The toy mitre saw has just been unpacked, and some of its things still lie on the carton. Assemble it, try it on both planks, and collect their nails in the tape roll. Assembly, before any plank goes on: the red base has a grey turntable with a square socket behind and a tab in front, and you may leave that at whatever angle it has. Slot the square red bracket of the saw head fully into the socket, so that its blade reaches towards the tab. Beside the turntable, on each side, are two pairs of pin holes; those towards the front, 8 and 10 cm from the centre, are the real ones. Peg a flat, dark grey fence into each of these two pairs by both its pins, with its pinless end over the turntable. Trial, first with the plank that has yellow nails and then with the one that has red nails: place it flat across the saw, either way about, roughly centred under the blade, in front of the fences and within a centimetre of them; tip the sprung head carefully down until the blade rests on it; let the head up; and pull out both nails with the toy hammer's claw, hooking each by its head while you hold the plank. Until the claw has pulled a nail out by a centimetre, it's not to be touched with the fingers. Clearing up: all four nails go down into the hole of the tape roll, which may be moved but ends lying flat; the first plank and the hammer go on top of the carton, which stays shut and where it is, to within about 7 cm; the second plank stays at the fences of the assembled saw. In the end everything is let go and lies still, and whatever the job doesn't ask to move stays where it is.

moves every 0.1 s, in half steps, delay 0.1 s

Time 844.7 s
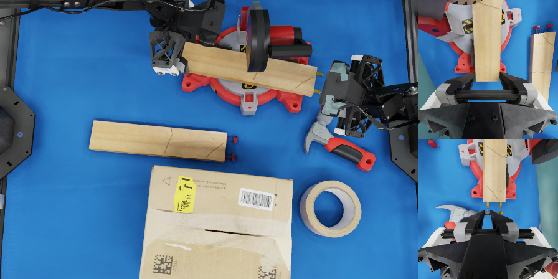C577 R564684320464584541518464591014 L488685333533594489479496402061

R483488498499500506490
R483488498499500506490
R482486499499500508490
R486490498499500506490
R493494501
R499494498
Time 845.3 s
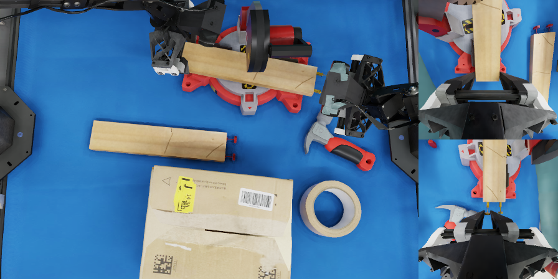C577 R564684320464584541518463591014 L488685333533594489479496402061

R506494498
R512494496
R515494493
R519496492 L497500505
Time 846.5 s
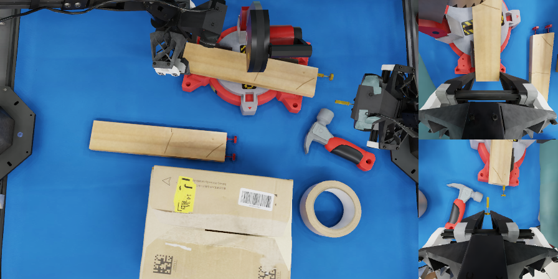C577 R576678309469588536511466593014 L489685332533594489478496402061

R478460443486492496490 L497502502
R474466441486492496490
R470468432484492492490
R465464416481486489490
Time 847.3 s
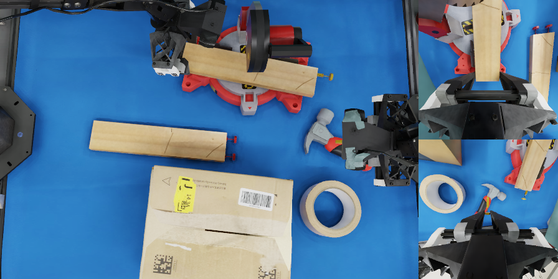C577 R572671288483597518497481598014 L489685332533594489478496402061

R471478431485490494490
R471484434485492494490
R472490433484492492490
R473494430484490492490
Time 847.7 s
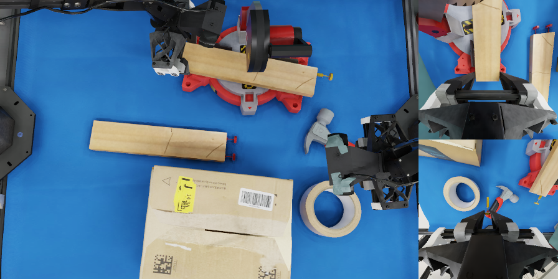C577 R570671277491599510490489599014 L488685332533594489479496402061

R473492437486492496490
R476490447488494497490
R478494459490496500490
R480498468491496502490
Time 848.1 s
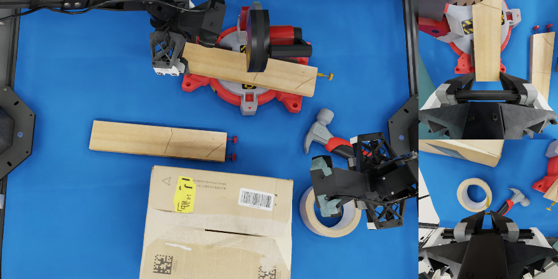C577 R568673270497600505486494599014 L488685333533594489479496402061

R481500472492496503490
R480500475492498503490
R480498475494498505490
R480498475492498506490
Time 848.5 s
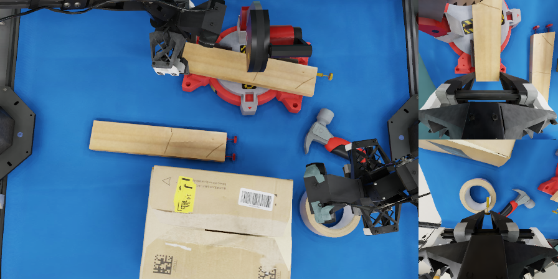C577 R568676268500600504485496599014 L488685333533594489479496402061

R479498473492496506490
R481494476494498505490
R482488481495498507490
R482486484495498507490
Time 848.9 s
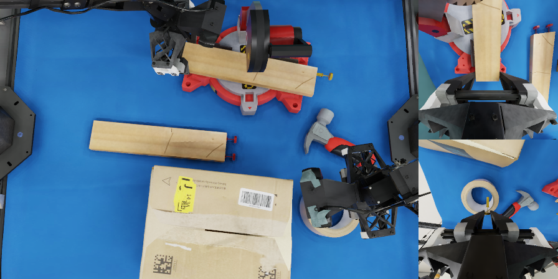C577 R568677266501600503484497599014 L488685333533594489479496402061

R483486485495500507490
R483486485495500507490
R482486486495500507490
R482484486496500508490
R482484486496500508490
R483484485493498508490
R482484486493500508490
R482484486496500508490
R482484486496500508490
R482484486495500507490
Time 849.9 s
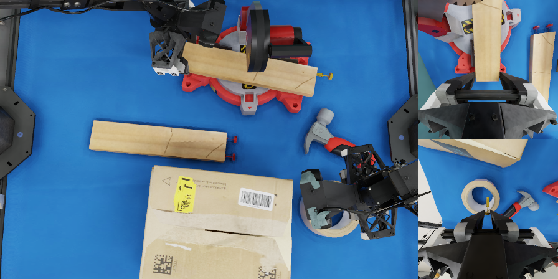C577 R568677266501600503484498599014 L488685333533594489479496402060

R484486487495500507490
R477490475495500507490
R473496463495500507490
R472506461495500509490
R474512467495500509490
R479518476495500507490
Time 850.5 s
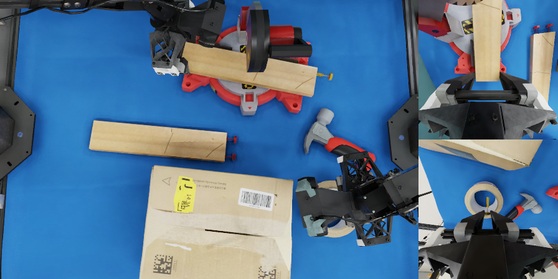C577 R566680262500600503483498599014 L488685333533594489479496402060

R484518482495502507490
R486514486495502507490
R490512487497502505490
R491510489497500505490
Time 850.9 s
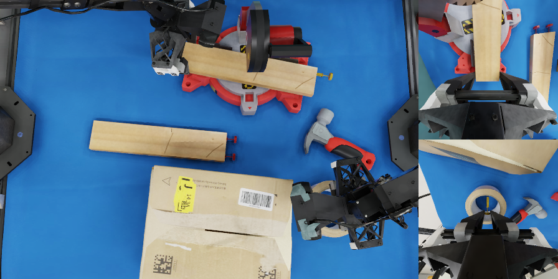C577 R565685262499600502484498599014 L488685333533594489479496402060

R491510489497500505490
R491508489497500505490
R491504489
R491502489
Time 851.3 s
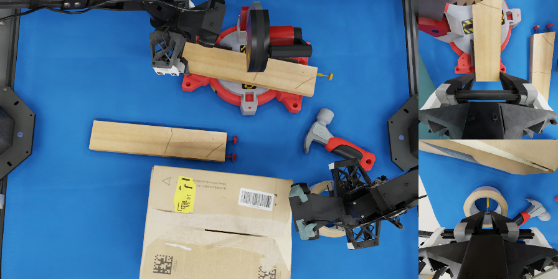C577 R565687262499600502484498599014 L488685333533594489479496402060

R491500489
R491498489
R493496491
R493494491
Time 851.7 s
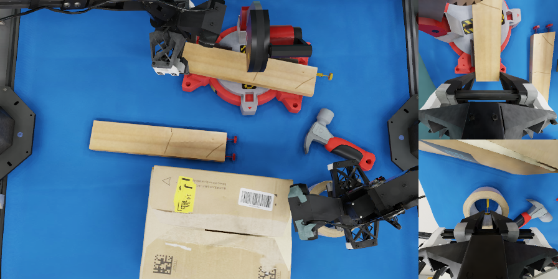C577 R565688262499600502484498599014 L488685333533594489479496402060

R491492489
R493492491495500504514
R493492491495500504507
R493492491
R490492490
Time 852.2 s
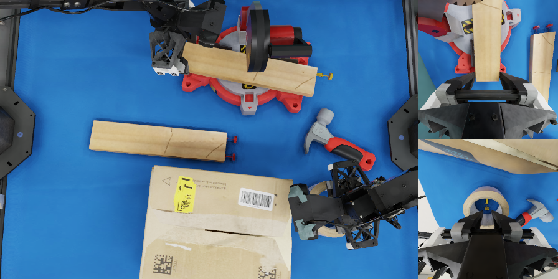C577 R565688261499600502484498599021 L488685333533594489479496402060

R490492490
R491492492
R490490490497500505500
R490490490497500505500
R490492490497500505500
R490490490497500505500
R490490490497500505500
R490490490497500505500
R490490490497500505500
R490490490497500505500
R490490490497500505500
R490490490497500505500
R490490490497500505500
R490490490497500505500
R490490490497500505500
R491492492
R491492492
R492492493
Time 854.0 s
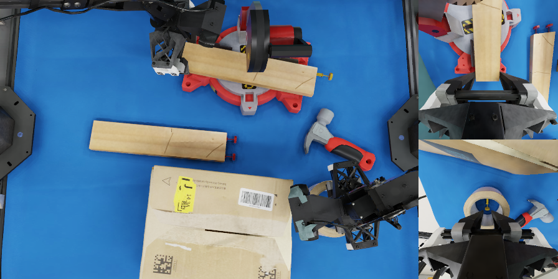C577 R565688261499600501484498599021 L488685333533594489479496402061

R493492495
R493494495
R493494495
R493494495
R493494495
R493494495
R493494495
R493494495
R493494495
R493494495
R493494495
R495496497
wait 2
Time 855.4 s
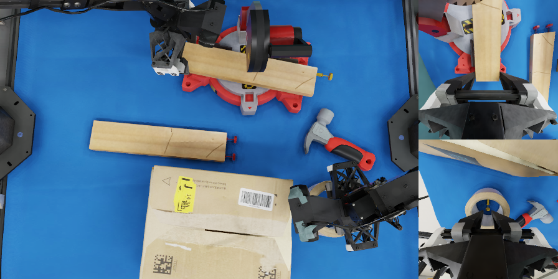C577 R564688260498600501483499599021 L488685333533594489479496402061

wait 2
R500476500
R500454500
R501442502
R500440503
R502444519500504503500
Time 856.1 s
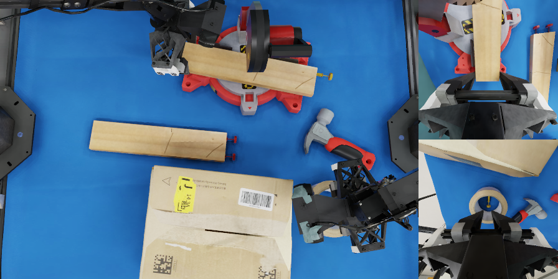C577 R564679260497600500483500599021 L488685333533594489479496402061

R504446538497506505500
R504462563495510509500
R507478581496512511500
R513492581495514509500
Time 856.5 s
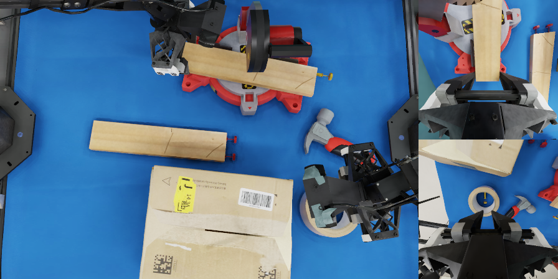C577 R564670268491600497487502599021 L488685333533594489479496402061

R515502580495514509512
R516508584494514512512
R516510584494514512507
R517512586494516512500
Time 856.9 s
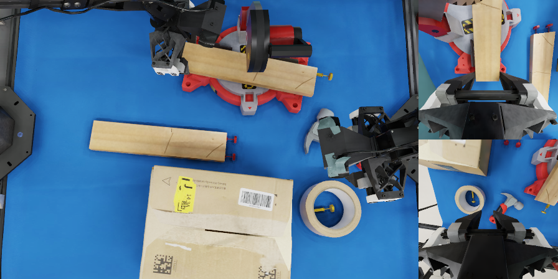C577 R565669282481598494493505600032 L488685333533594489479496402061

R518514585494518512500
R517516583494518512500
R519518582494520512500
R519518582493520511500
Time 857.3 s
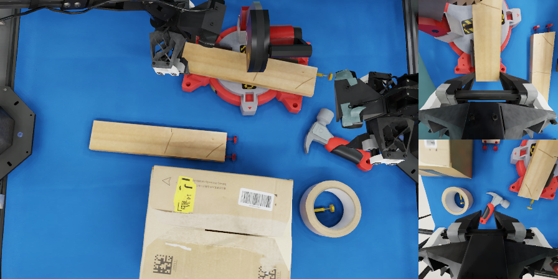C577 R567670296471595493500508600032 L488685333533594489479496402061

R519518579493520511500
R517520580494520512500
R516522579493520513500
R515522577493520513500
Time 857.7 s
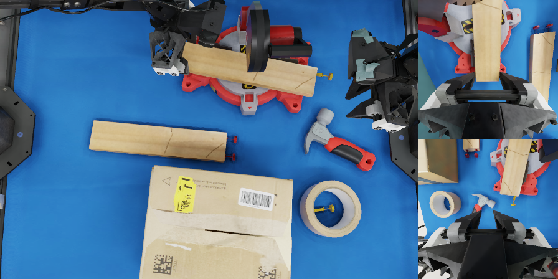C577 R569671311460592495508509599032 L488685333533594489479496402061

R510526571491520512500
R507526561490518510500
R503526549491514507500
R502522542492512506500
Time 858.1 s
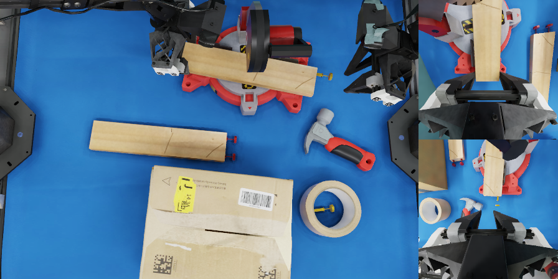C577 R570674322453588496515513598032 L488685333533594489479496402061

R499516534493510508500
R500510523494508505500
R497512515495506504500
R495516509
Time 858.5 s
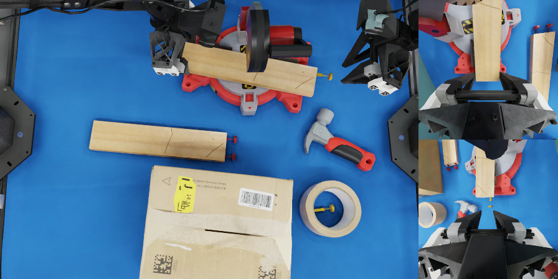C577 R570676327450586496518515597032 L488685333533594489479496402061

R492518509
R493520508496504501500
R493518508
R493518508
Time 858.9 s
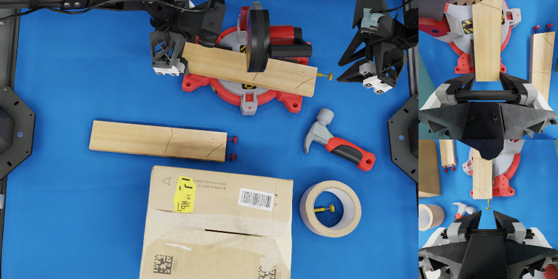C577 R568678328449586497519515597032 L488685333533594489479496402061

R497516505496504501500
R497512502
R500508500
R502508499
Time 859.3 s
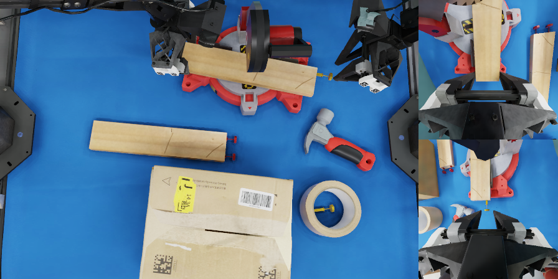C577 R568679329448586497520515597032 L488685333533594489479496402061

R502506499
R500506497
R502506496
R502506496
R502506499
R503506498
R502506496
R502506496
R500506497
R502506499
R502506499
R502506496
R502506496
R503506498
R502506496
R503506498
R499512496
R496516495
R493522495
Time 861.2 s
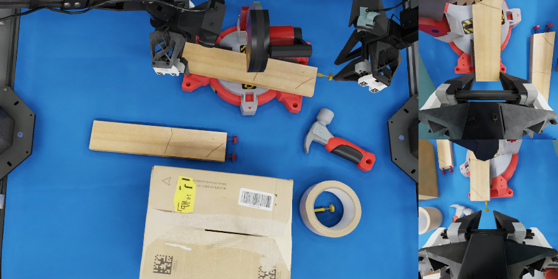C577 R567680330448585498521515597032 L488685333533594489479496402061

R494526492
R497524490
R499524488
R497526487
